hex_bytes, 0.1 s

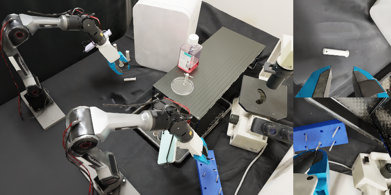R 223 807 342, 49 87 2, 19 -13 97, 2. L -113 818 824, 45 89 5, 83 -44 33, 32. Camera 904, 0 79 62, 100 0 0

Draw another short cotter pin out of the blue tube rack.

800800800800800800FFF7FF7FB8058007FE712C48
